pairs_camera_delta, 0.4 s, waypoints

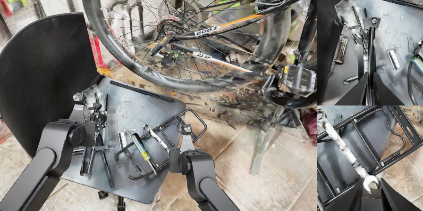R 59 165 828, -26 6 96, 97 0 26, 28. L -208 74 766, 12 2 99, 99 11 -12, 9. Camera 826, 5 -54 -84

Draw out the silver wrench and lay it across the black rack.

R: position x=+4 y=+4 z=+5 rotation rx=-0.8 ry=+0.9 rz=-0.3 grip=-28 | L: grip=-9
